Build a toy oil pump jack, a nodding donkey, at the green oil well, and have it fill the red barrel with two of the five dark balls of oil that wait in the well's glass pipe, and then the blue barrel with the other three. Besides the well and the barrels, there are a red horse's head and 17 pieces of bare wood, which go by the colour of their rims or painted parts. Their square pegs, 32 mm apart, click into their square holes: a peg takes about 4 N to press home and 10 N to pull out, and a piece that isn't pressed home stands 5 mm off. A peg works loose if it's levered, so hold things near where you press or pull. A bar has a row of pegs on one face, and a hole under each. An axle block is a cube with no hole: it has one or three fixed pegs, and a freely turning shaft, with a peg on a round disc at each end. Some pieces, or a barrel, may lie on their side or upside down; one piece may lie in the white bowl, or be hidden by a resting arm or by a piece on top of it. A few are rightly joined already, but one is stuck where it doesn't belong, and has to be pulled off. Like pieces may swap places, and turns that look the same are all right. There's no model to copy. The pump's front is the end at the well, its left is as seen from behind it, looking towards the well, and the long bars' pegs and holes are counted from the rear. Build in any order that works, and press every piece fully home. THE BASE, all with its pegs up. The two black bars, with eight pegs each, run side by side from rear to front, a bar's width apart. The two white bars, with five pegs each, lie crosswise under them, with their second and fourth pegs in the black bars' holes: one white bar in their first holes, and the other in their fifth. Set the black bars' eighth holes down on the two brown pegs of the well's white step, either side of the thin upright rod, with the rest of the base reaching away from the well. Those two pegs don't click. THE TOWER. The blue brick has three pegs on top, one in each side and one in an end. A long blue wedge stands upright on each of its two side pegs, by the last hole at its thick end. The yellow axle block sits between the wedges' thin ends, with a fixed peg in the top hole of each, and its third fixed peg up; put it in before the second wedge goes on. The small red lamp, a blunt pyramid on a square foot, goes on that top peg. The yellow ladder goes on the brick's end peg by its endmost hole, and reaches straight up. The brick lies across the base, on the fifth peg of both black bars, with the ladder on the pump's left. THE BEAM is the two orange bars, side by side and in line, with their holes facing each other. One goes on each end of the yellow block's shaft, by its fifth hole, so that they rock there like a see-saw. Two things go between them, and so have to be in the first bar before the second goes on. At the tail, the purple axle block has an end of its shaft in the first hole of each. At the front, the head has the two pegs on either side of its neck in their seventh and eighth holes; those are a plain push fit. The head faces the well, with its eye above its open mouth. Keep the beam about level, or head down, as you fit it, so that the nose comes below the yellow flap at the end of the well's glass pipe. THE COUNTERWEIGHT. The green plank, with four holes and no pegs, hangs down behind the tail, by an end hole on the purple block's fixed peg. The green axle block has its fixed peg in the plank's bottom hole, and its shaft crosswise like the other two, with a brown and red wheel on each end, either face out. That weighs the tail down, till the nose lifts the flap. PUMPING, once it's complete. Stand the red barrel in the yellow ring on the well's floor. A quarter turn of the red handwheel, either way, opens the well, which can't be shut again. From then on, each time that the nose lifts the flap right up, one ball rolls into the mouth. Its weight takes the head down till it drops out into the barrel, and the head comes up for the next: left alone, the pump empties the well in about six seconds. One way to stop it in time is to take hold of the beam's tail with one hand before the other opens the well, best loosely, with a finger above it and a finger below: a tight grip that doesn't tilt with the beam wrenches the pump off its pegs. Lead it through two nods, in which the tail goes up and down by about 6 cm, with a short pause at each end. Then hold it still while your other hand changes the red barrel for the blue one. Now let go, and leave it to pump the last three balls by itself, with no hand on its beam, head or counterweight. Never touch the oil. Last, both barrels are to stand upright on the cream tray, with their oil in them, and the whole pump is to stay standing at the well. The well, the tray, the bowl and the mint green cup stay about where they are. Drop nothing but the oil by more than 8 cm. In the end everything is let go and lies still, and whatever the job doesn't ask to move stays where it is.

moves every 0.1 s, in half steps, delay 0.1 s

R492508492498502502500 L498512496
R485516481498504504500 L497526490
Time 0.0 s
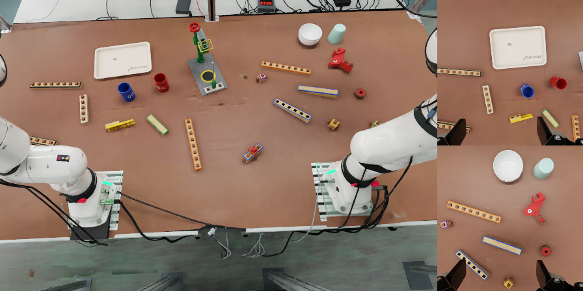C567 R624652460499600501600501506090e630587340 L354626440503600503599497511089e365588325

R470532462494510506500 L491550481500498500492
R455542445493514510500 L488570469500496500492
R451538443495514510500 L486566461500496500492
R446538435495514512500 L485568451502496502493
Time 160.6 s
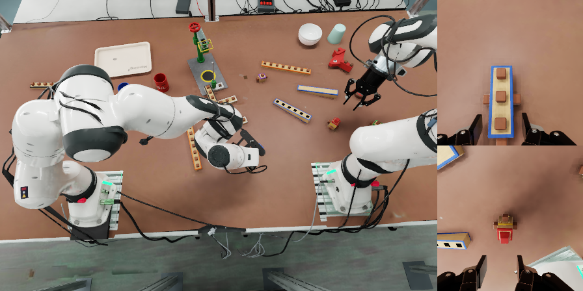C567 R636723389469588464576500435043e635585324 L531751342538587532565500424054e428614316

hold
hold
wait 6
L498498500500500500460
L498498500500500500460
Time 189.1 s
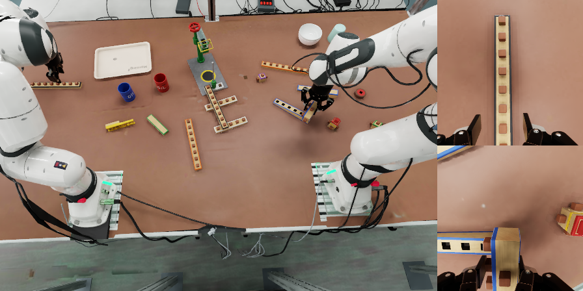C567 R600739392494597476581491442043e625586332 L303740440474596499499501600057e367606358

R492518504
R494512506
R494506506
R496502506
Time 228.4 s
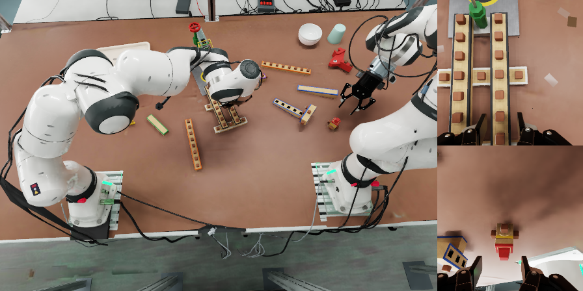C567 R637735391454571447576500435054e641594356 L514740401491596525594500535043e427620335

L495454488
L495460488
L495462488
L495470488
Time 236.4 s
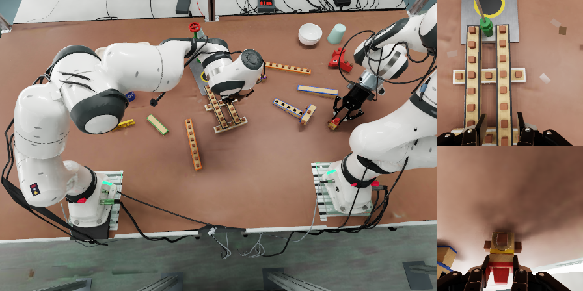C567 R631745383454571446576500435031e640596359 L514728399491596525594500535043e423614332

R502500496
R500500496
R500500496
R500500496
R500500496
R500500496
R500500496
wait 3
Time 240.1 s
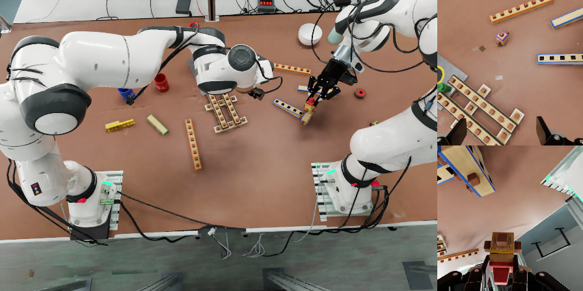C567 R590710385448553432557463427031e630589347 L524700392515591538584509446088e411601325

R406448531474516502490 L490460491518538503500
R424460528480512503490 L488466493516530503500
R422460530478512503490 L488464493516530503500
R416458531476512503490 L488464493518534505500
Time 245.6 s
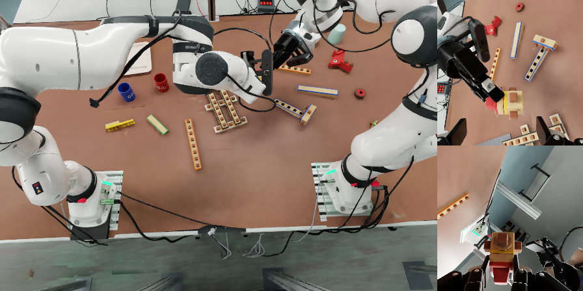C567 R536679393438520424536421450031e621595359 L530670385541575552506555417088e395591316

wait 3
L502504502
L504510506
L511520515
L517530521
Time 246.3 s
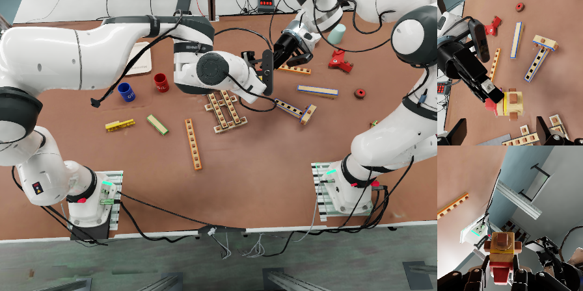C567 R536679393438520424536421450031e621595359 L531670385541575552506555417088e396592317

L522536527
L524538529
L522532527
L519524523
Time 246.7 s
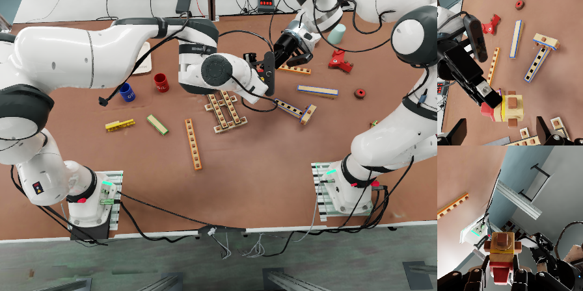C567 R536679393438520424536421450031e621595359 L533675388540575552506555416088e399593319

L515518519
L511512517
L509508515
L509508515
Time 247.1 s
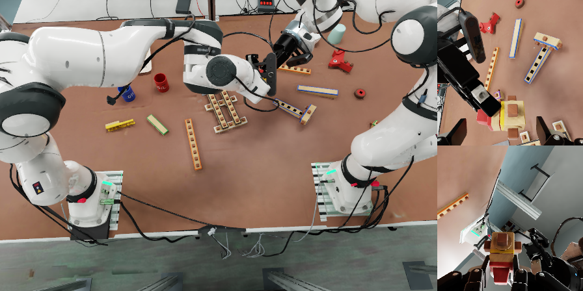C567 R536679393438520424536421450031e620595359 L535679391540575552506554416088e403595322

L509508515
L507508512
L505506510
L504504508
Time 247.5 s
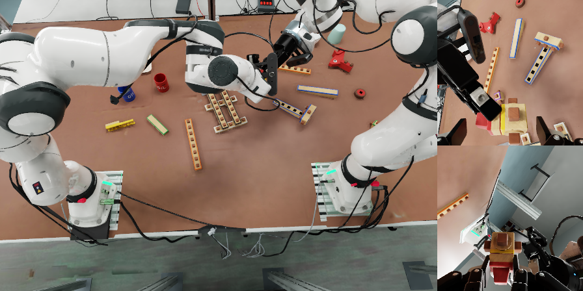C567 R536679393438520424536421450031e620595359 L536680392540575552506554416088e404596322

L502500506
L502498504
L502498504
hold
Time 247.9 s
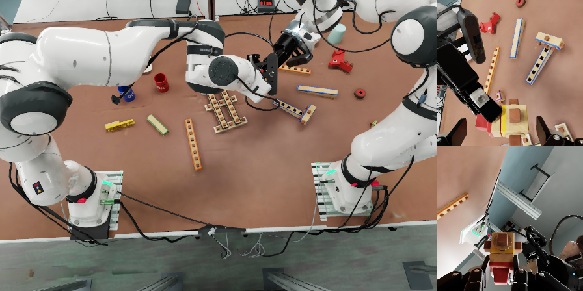C567 R536679393438520424536421450031e620595359 L537681393541575552506555417088e404597323

hold
hold
hold
L500500498502500498460
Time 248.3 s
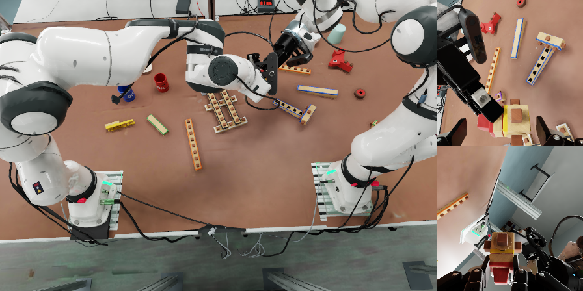C567 R536679393438520424536421450031e620595359 L537681393541575552506555417088e404597323

L500500498502500498460
L500500498500500500460
L498502496500500500460
L496500500500500500460
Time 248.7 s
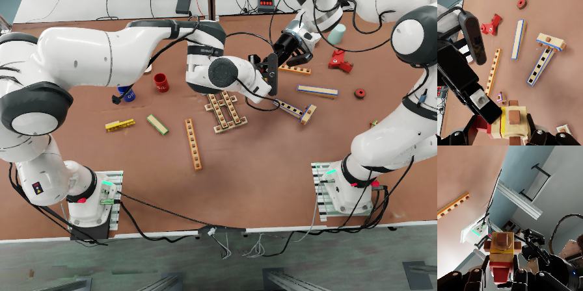C567 R536679394438521424536421450031e620595359 L537681393541574553506556417064e405597323

L496500500500500500460
L496500500500500500460
hold
hold
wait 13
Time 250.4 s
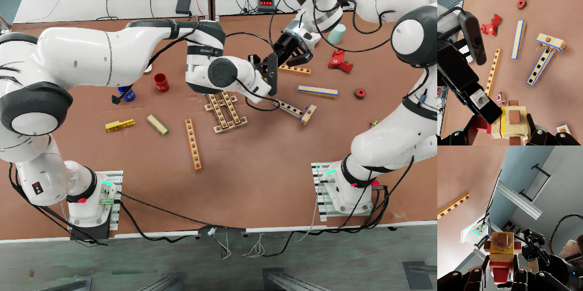C567 R536679394438521424536421450031e620595359 L537681393542574553506556417064e404597323

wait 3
R502500500498500500527
R502500500498500500527
R502500500498500500527
R502502502500500500520
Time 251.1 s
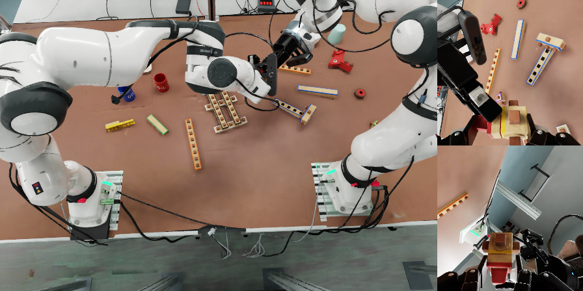C567 R535679393439520424536421450045e620595359 L536681393541574553506555417064e404597323

R502504506500502498506 L504494496
R504504508 L508492492
R504504508 L508492492
R504504508 L506492494
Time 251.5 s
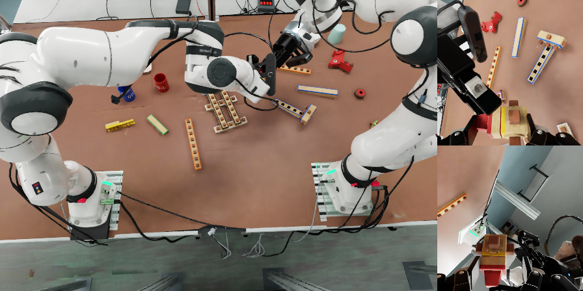C567 R535679392439520423536421451058e620595359 L536682394541574553506555417064e404597323

R504504508 L506492496
R502504508 L504494498
R502504506 L504496502
R500504504
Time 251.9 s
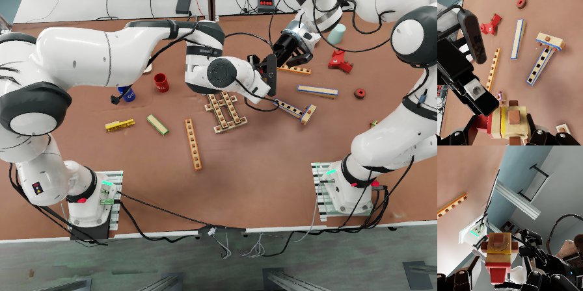C567 R536679393439520424536421451058e620595359 L536681393542574553506556417064e404596323

R504502508 L500500502
R509500513
R520494527
R532490542 L500502502
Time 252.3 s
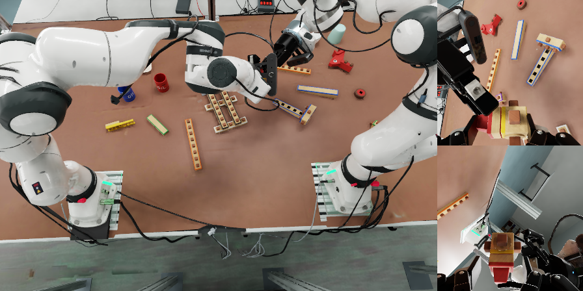C567 R536679394438520424535421450058e621596359 L537680393542574553506556417064e404596323

R543488551504496502500
R553488553504494502500 L500502500
R557500547514490507500 L506508504498496496490
R556510539521486511500 L510512509496494494490
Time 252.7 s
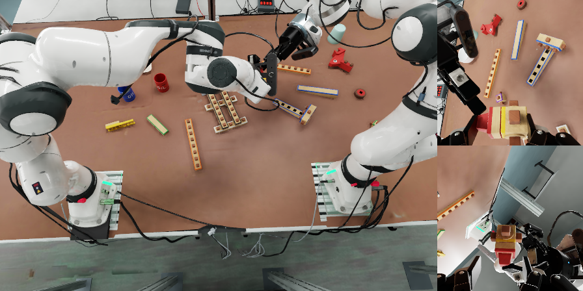C567 R541677402436522427534422447058e622596361 L537680393542574553506556417064e404596323

R555522525531482516500 L521526519491486487490
R551530515539478520500 L530542528487480481490
R550536509545476521500 L546556541483474475490
R548538509547476521500 L557568547482470471490
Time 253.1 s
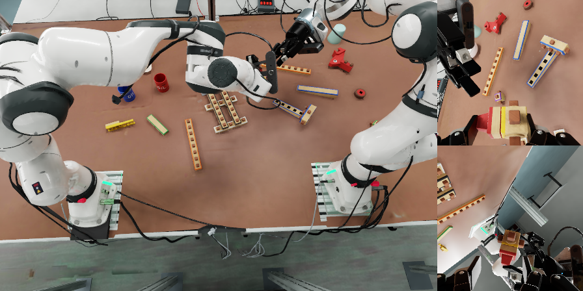C567 R548680407438528427542434438058e624597362 L537682394541574553516552416064e406598324

R547540511549476521500 L567572550482468471490
R549538511551476521500 L571574548482468469490
R551538511551476521500 L573574546482468469490
R554534509551474519500 L573576546482468467490
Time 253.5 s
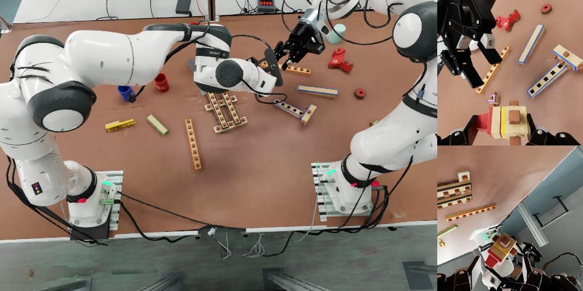C567 R554686409441538429555454430058e624597362 L542691401542573553537540416064e413604328

R552530505549474517500 L569582546482470469490
R550526501547474517500 L568586544484472471490
R542520494539478512500 L558576537487478475490
R541518492535478510500 L556578533487480477490
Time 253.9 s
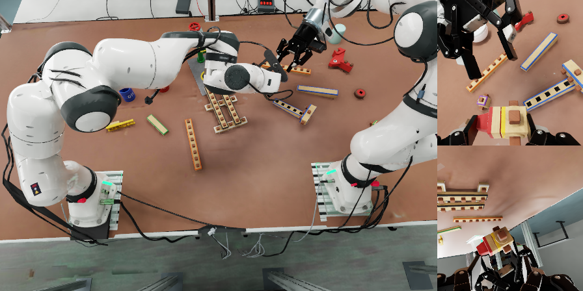C567 R559691413444547432566476429058e625597362 L549702407543573553555525421064e421612332

R543520490535478510500 L554582533487480475490
R543520490535478510500 L552580531487480477490
R545522491535476510500 L552586533487480475490
R545522491535476510500 L554590533487478475490
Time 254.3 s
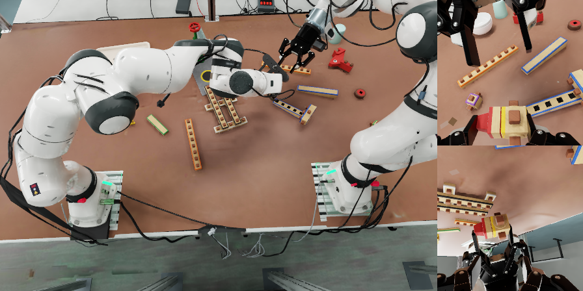C567 R563695414446554435573491432058e625596361 L554713411544572553566514426064e428621335

R543520490534476508500 L552586531487480475490
R545520491536474508500 L554588531487480477490
R549522493537472510500 L556590531485480475490
R545518491534474508500 L550578529487482477490
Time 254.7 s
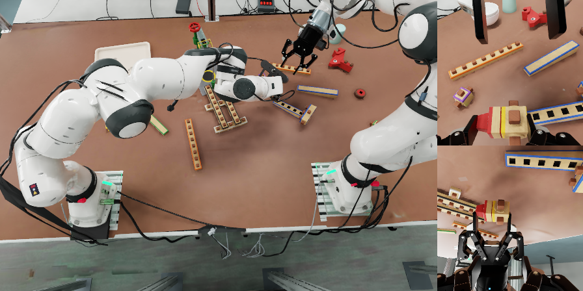C567 R567699416449561439579505439058e626595359 L558725415545571554575503434064e433632338

R549520493536472508500 L547574525489484479490
R552524493539468510500 L543570523491486481490
R554528495543462511500 L537554514493490486490
R558528495545460511500 L531540510497496488490
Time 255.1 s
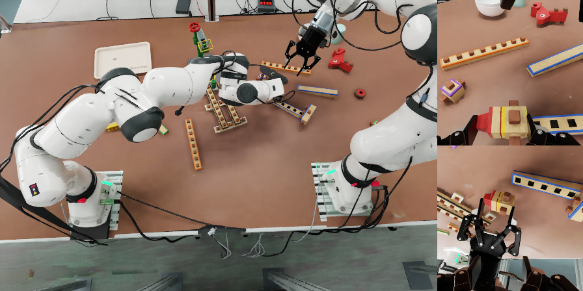C567 R572703418453567443585519451058e626594357 L562736418545571554580495440064e437643340

R558528495544458509500 L524524505497498490490
R558528495544456509500 L518512505498498492490
R558526495544456507500 L514506505498498494490
R558528495542454506500 L514506503498498494490
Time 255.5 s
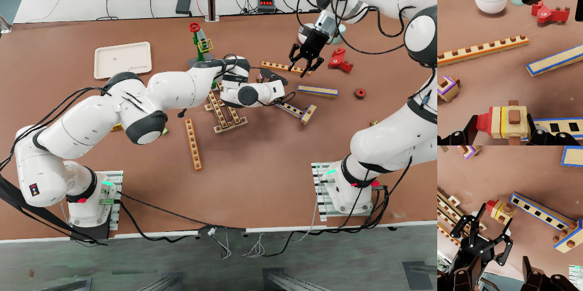C567 R578709420458576450591532473058e627593355 L563739419546570554580492441064e438648340

R558526495542454506500 L512508503
R558526495540452506500 L510510501
R558526495540452504500 L510512501
R558526495538450502500 L508510500
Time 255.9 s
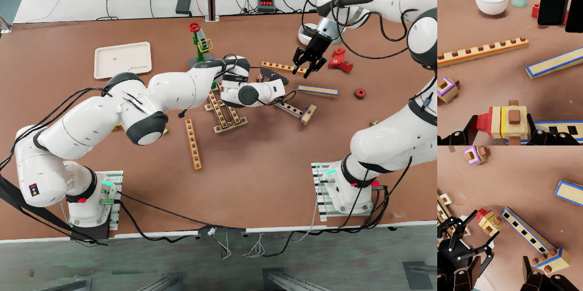C567 R585714422464583458592539498058e627592353 L564739419547570554581491442064e439649340

R558526495538450500500 L506506500
R556524495536448500500
R556524495534448500500 L500496502
R556522497534448500500 L498494502
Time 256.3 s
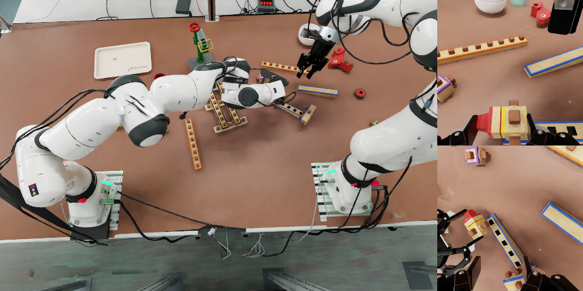C567 R591720424471589466589539525058e627591351 L565740419548569554581490442064e439651340

R558522497534446498500 L498496502
R558522497532446496500 L496498500
R558522495530446494500 L496500500
R556522497530444494500 L496500500
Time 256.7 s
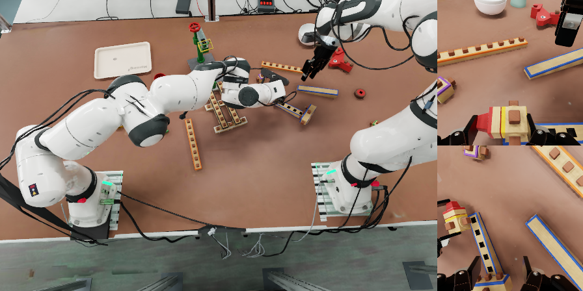C567 R598726427478594474580533551058e627591350 L566740419548569554581490442064e439651340

R556522497528444494500 L496500500
R556522497528444494500 L496500500
R556520497527444492500 L496500500
R556520497527442490500 L496500500
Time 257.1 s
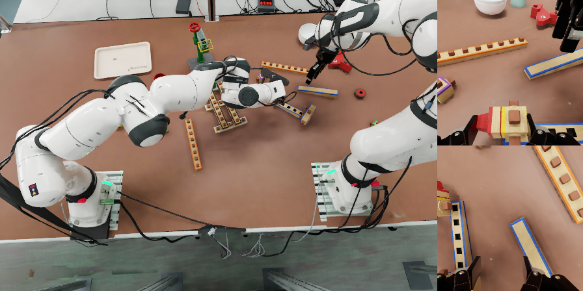C567 R604731429485597483565523573058e627590349 L566740419548569554581490442064e439651340

R554518497525444489500 L496500500
R548516497521450489500 L496500500
R540510494517456489500 L496500498
R536508494515462491500 L496500498
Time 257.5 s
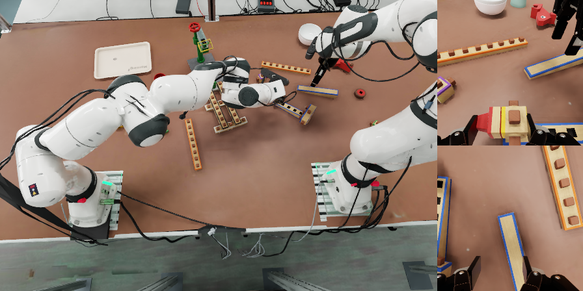C567 R610736430492599491547511588058e628590349 L565740419548569554581490442064e439651340

R530506496512466493500 L496500498
R528504496510470493500 L496500498
R528504496508472492500
R524502493506476492500
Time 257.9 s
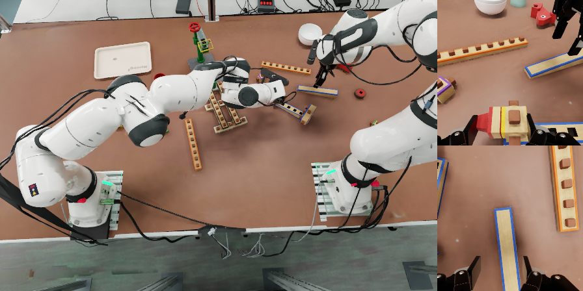C567 R613738431496600496536505593058e628590349 L565740419548569554581490442064e439651340

R522504495506476492500
R522506495506476492500 L498496498
R518504495504480494500 L498496498
R514502493504484496500
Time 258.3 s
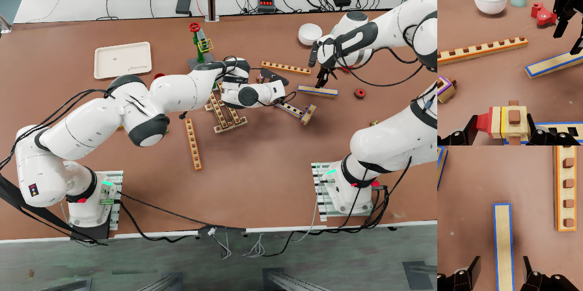C567 R615738432498600499529502596058e628590349 L565740419548569554581490442064e439651340

R512500493502488496500
R512500495502488496500
R510500493502488496500
R510500495502490496500
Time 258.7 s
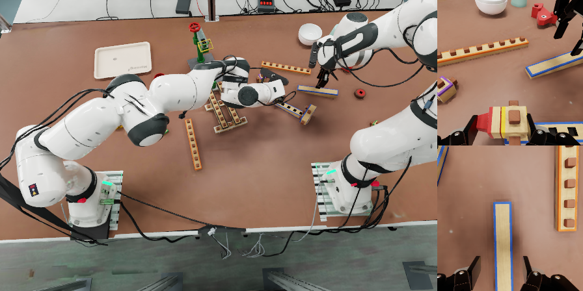C567 R616739432499600499527501596058e628590349 L565740419548569554581490442064e439650340

R508498492500492498500
R506498494
R504496496
R502494498
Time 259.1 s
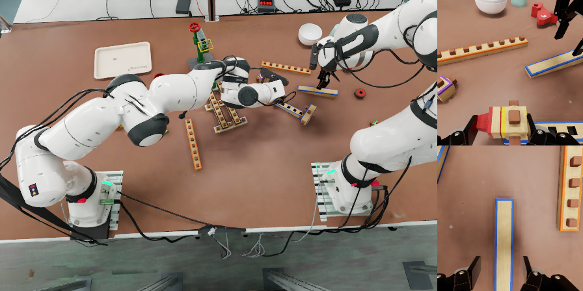C567 R617739431500600500524501597058e628590349 L565740419548569554581490442064e439650340

R500494498
R500494498
R500494498
R500494498
R500496498
hold
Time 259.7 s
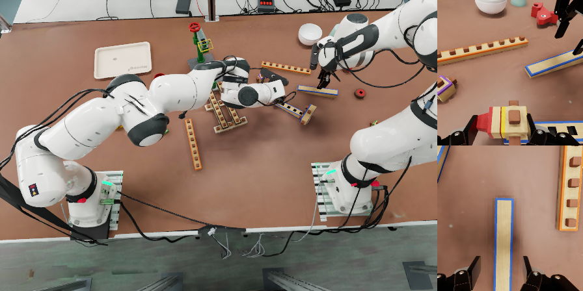C567 R617739431500600500523500597058e628590349 L565740419548569554581490442064e439650340

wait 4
L502506500
L502510500
L502516500
L504522498
L504522498
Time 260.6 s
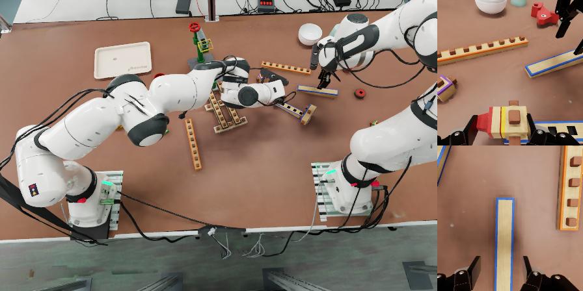C567 R617739431500600500523500597058e628590349 L565740419548570554581490442064e439650340

L504522498
L506520500
L506518500
L508516500
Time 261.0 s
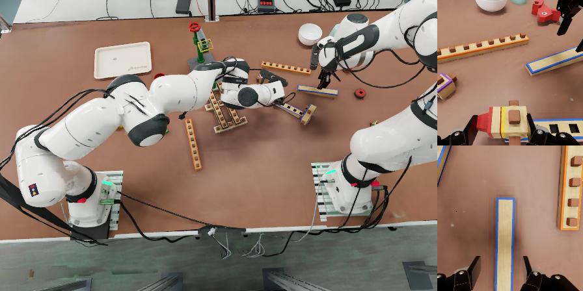C567 R617739431500600500523500597058e628590349 L564741419547570554581490442064e439650340

L508516500
L508516500
L508516500
L510516501
L510516501
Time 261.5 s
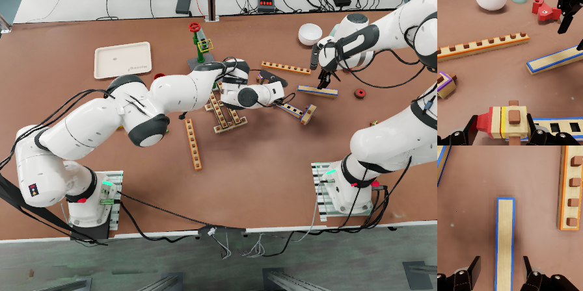C567 R617739431500600500523500597058e628590349 L564742418547570554581490442064e439651340

L510516503
L510516503
L510516503
L512516503
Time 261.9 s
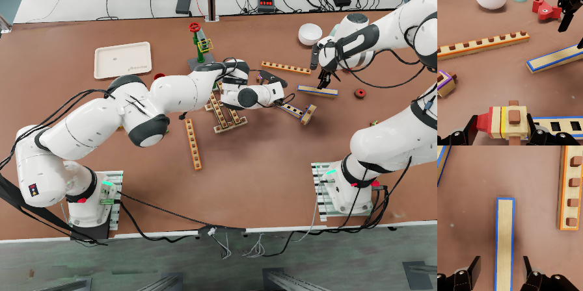C567 R617739431500600500523500597058e628590349 L564743418547570554581491442064e439651340

L512516503
L512516503
L512516503
L514514503
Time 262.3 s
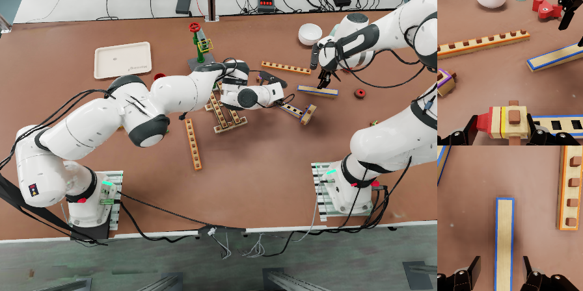C567 R617739431500600500523500597058e628590349 L564743418547570553581491442064e439651340

L514514505
L514514505
L514514505
L514514505
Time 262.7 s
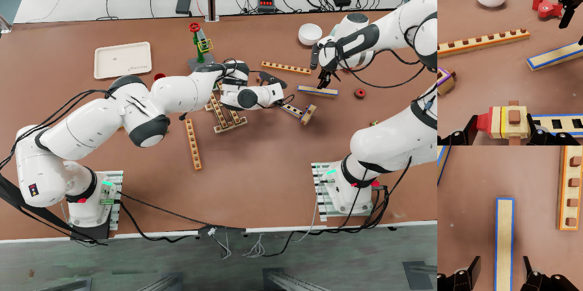C567 R617739431500600500523500597058e628590349 L564744418547571553581491442064e439652340

L514512505
L512508505
L512508507
L512506507
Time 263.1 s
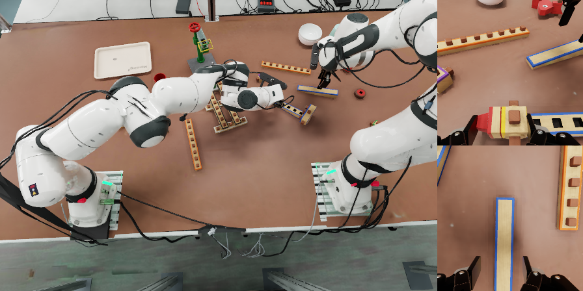C567 R617739431500600500523500597058e628590349 L564746418547571553580491441064e440653340

L512508507
L512508507
L510508507
L510510507
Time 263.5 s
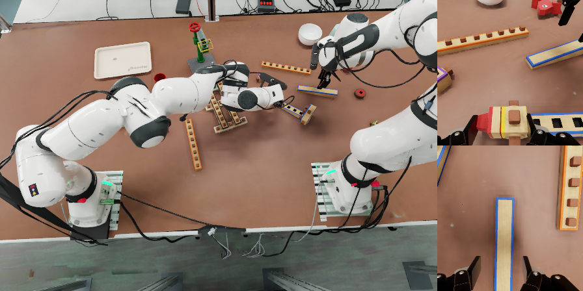C567 R617739431500600500523500597058e628590349 L564746418547570553580491441064e440653340

L510510507
L510510507
L510512507
L508512506
L508510504
L506510502
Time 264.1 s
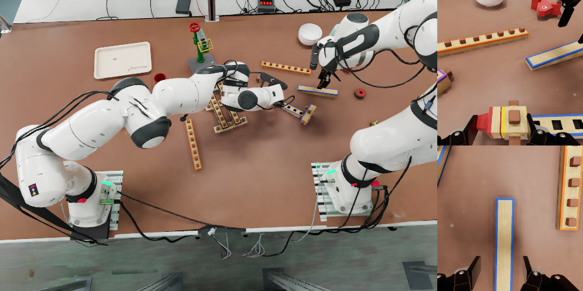C567 R617739431500600500523500597058e628590349 L565746418548570554580490441064e440655340

L502510500
hold
hold
hold
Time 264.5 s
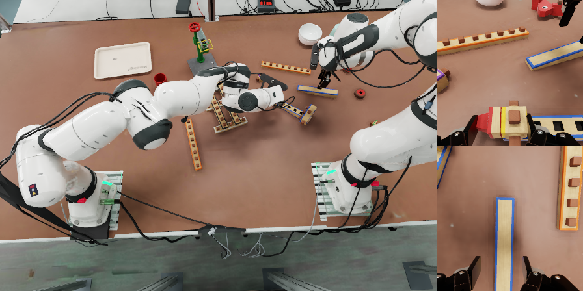C567 R617739431500600500523500597058e628590349 L566747419548569554580490442064e440657340

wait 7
L498502498
L498504498
L498506498
L498508498
L498510498
L498514498
L500518496
L500522496
L500524496
L500526496
L502528498
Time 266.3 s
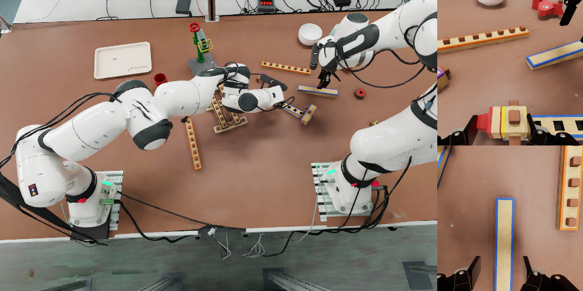C567 R617739431500600500523500597058e628590349 L566748418548569554581490442064e440657340

L502530498
L502532500
L504536498
L504540498
L504544498
L504546498
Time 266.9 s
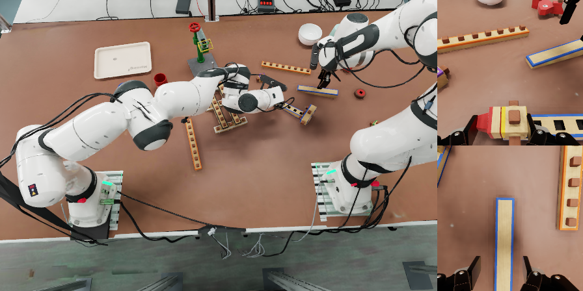C567 R617739431500600500523500597058e628590349 L566748418548569554581490442064e440658340

L502546498
L500546498
L500546496
L500546496
